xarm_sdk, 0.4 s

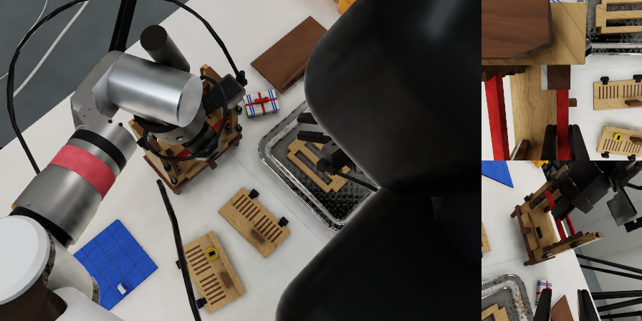R 247 -133 198, 86 40 -32, 47 -36 81, 22. L 369 -8 168, -5 -40 -91, -100 5 3, 10. Camera 106 162 884, 24 -24 -94, -71 -71 0
right.set_servo_cartesian([246.6, -133.2, 198.1, 111.5, -29.7, 103.6])
right.set_gripper_position(449)
left.set_servo_cartesian([368.8, -8.4, 168.3, 178.0, -23.8, -92.0])
left.set_gripper_position(206)

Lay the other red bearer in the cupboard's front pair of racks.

right.set_servo_cartesian([246.6, -133.2, 198.0, 111.6, -29.7, 103.6])
right.set_gripper_position(440)
left.set_servo_cartesian([369.9, -8.4, 169.3, 178.0, -23.7, -92.0])
left.set_gripper_position(507)
